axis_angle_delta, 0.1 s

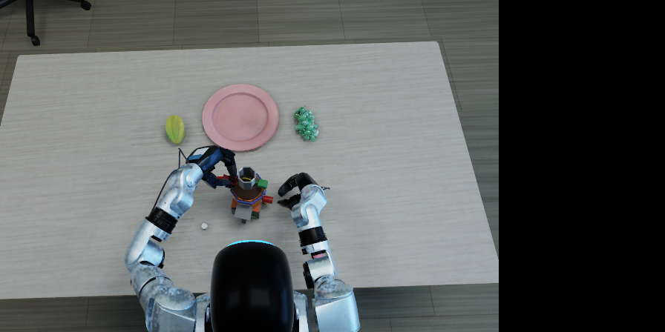R 309 -86 66, -2 90 -44, 88 -19 -43, 24, tips -52 67 119, -49 97 126, -62 41 42. L 339 52 166, -30 -55 -78, 89 -46 -2, 13, tips 5 77 130, 4 94 126, 45 43 58. Camera -10 0 1082, 38 0 -92, -4 -100 -1

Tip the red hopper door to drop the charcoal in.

right rotation: -0.62 -0.43 0.65 0.1; gripper: 3.1; thumb: 0.0 0.1 0.0; index: 0.0 0.0 0.0; middle: 0.0 0.0 0.0
left position: 0.2 0.3 0.5; gripper: 2.0; thumb: 0.0 0.0 0.0; index: 0.0 -0.1 0.0; middle: 0.0 0.0 0.0
